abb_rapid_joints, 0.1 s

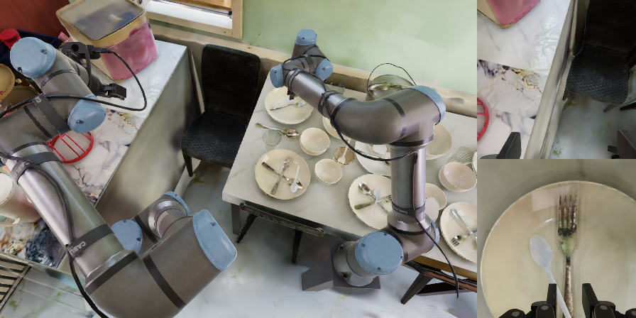R joints -64 -129 -72 -68 91 100, 719 -175 90, 1 0 -100, -96 -28 -1, 27. L joints -45 -54 -109 -85 72 39, 378 449 419, 49 1 -87, 2 -100 0, 87. Camera -177 30 1049, 49 2 -87, 5 -100 0
T_ROB_R: MoveAbsJ [-63.7,-129.0,-71.7,-67.9,91.3,99.6], vmax, fine, tool0;
T_ROB_R: g_MoveTo 26.9;
T_ROB_L: MoveAbsJ [-45.4,-54.4,-109.5,-84.5,71.8,39.4], vmax, fine, tool0;
T_ROB_L: g_MoveTo 87.2;

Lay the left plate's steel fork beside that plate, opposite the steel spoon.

T_ROB_R: MoveAbsJ [-64.6,-131.6,-74.6,-62.6,91.3,98.7], vmax, fine, tool0;
T_ROB_R: g_MoveTo 26.6;
